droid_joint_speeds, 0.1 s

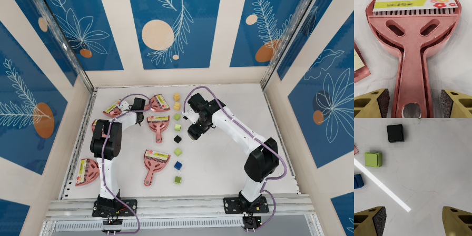R joints 34 102 95 -72 -2 -11, 306 -92 163, 14 15 -98, 71 -70 0, 54. L joints -13 123 81 -20 -39 -48, 492 303 29, 49 54 -69, 73 -68 -1, 50. Camera -140 6 974, 55 0 -84, -2 -100 -1

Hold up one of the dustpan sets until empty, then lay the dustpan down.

[0.00, 0.00, 0.00, 0.00, 0.00, 0.00, 0.42, 0.00, 0.01, 0.04, -0.03, 0.00, -0.01, 0.47]
